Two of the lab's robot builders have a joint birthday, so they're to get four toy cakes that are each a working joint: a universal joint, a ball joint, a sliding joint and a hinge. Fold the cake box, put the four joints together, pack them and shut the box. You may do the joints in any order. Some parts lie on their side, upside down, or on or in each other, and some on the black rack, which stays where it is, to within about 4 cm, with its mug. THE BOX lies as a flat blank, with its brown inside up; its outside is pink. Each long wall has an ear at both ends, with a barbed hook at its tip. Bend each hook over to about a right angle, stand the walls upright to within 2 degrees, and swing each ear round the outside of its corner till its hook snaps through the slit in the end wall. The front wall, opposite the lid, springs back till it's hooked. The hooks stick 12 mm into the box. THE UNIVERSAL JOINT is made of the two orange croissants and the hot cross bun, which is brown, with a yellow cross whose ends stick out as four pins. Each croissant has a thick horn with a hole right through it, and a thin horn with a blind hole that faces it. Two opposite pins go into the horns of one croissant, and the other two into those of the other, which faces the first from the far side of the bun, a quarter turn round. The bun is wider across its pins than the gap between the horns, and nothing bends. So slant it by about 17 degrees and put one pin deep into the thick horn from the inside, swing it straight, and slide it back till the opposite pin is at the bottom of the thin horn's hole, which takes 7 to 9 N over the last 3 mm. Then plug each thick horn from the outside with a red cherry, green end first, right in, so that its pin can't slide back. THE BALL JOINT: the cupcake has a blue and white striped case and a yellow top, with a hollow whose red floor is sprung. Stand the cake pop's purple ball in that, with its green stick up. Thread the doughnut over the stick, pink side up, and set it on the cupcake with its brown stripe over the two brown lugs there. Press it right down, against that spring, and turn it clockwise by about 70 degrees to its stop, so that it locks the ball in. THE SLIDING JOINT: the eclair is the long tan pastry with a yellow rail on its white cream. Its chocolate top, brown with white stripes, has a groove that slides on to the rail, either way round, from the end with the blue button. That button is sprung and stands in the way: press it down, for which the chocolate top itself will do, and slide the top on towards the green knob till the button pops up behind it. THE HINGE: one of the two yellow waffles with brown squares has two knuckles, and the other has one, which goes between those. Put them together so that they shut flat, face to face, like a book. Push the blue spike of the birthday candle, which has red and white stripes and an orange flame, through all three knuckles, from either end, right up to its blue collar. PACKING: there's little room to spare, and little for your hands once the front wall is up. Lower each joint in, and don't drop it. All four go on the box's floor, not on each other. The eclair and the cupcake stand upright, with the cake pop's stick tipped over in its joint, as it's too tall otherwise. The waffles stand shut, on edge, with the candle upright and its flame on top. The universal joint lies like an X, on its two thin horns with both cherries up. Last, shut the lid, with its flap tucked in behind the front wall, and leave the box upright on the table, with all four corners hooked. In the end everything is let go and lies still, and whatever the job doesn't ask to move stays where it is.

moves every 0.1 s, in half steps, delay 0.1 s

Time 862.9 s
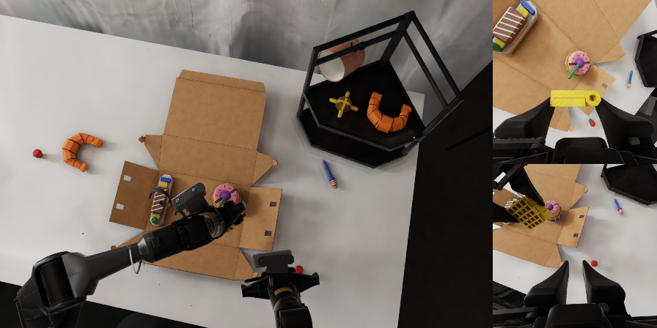C574 R517778272492586550599500516025 L485782301520595522583471548073

L466468541487492489490
L462470541489494489490
L456470540491494489490
L447470545489494487490
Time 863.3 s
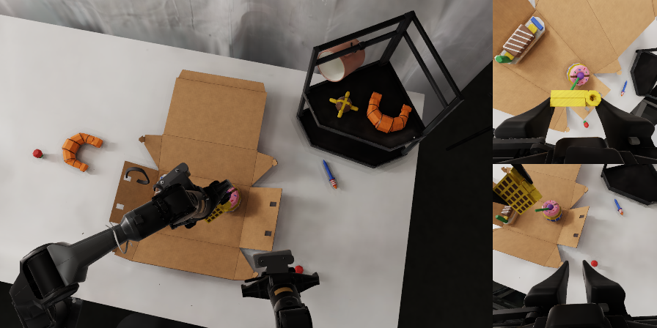C574 R517778272492586550599500516025 L478779309524595517579470554073

L456476536491494491490
L455478534493494491490
L448480535493494491490
L440476538491494489490
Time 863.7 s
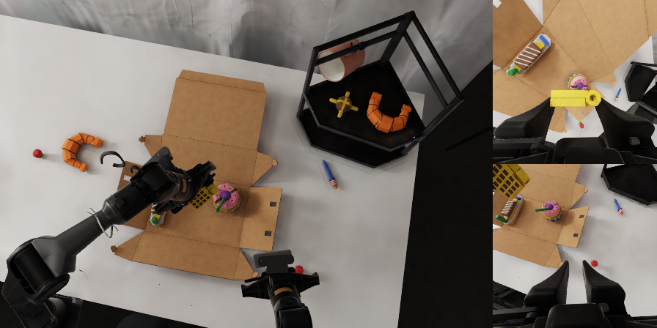C574 R517778272492586550599500516025 L470776317527595515574469559073

L453480530493496491490
L451482527495496489490
L443484527493494489490
L435484532493494487490
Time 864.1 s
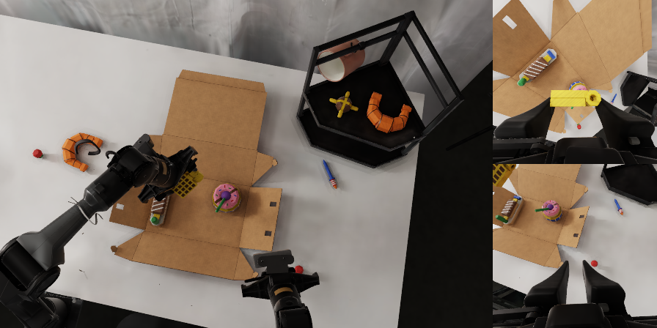C574 R517778272492586550599500516025 L461774323530594513570469564073

L451484525495494489490
L448488521495494489490
L440490520493492487490
L429492523491492485490
